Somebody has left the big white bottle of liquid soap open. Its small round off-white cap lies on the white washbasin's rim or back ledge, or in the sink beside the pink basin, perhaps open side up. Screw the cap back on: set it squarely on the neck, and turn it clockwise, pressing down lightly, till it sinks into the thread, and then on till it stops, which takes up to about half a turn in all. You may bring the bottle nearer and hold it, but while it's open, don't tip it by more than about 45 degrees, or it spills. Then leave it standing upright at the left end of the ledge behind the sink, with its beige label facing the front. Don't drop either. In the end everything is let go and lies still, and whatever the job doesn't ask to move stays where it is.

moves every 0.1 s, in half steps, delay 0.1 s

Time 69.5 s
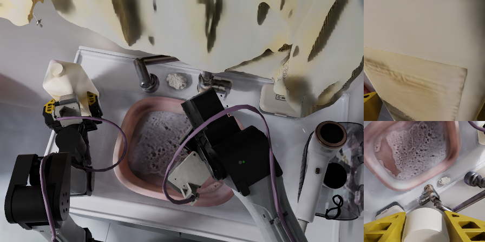C572 R506691299484594529422470554035 L425743347476516596597503524085

L501494497
L502494499
L500494500
L500494500
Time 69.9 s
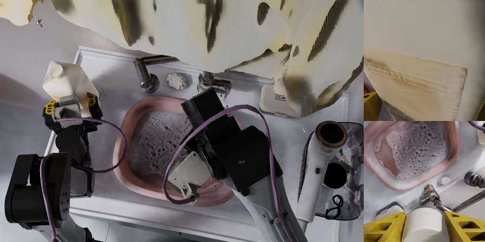C572 R506691299484594529422470554035 L425743346476515596597503524085

L500494500
L500494500
L500494500
L501494502
L501494502
L500494500
L500494500503500501514
L501494502503500501510
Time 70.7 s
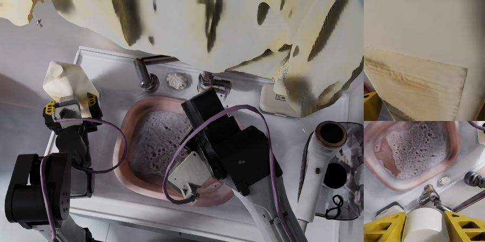C572 R506691299484594529422470554035 L425743346476515596597503524085

L501494502503500501509
L499520498489500500500
L498546495478498501500
L498558495472498502500
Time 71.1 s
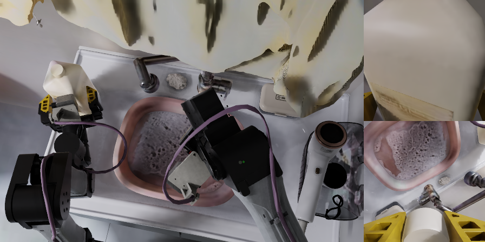C572 R506691299484594529422470554035 L426734347476502597597499524093

L502560479472500502500
L505560463472500502500
L504558454470508501500
L501552453470516501500
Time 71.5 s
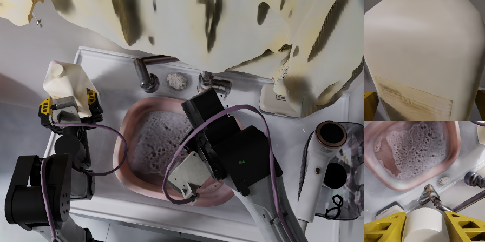C572 R506691299484594529422470554035 L426735345476503597597500524093

L497546464470530501500
L495556469466540502500
L504568474461548500500
L515574476458552499500
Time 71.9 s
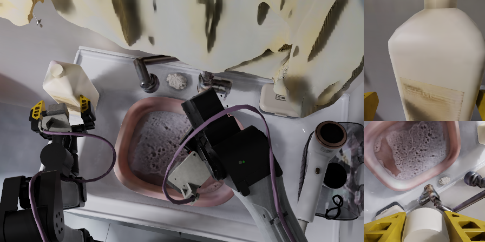C572 R506691299484594529422470554035 L423732340486503599599501514093

L517574475460544498500
L518572477461542496500
L519566478463542495500
L517558479464542494500
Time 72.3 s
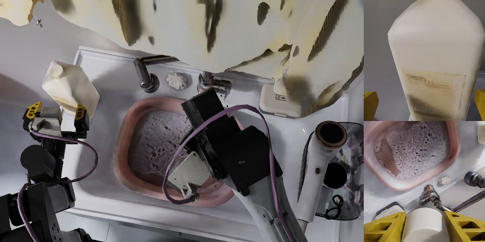C572 R506691299484594529422470554035 L421733338502510600600504497093

L518554481468534493500
L523556483472524491500
L524558485473518488500
L518554485475512489500
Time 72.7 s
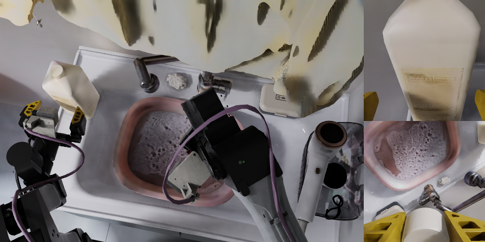C572 R506691299484594529422470554035 L421734337514514598599506485093

L514552487476508491500
L509548487478506490500
L506544489478504490500
L505538491482502490500
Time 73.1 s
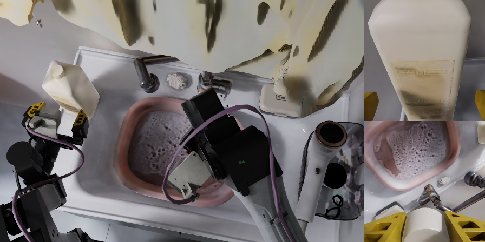C572 R506691299484594529422470554035 L423736336518517597598504481093

L504532494486500493500
L503522497489500496500
L501518497492500497500
L501512497495500498500
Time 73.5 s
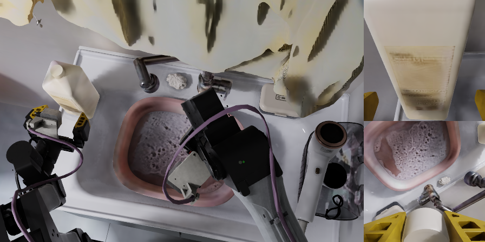C572 R506691299484594529422470554035 L423739335519522596598500481093

L500504500
hold
hold
hold
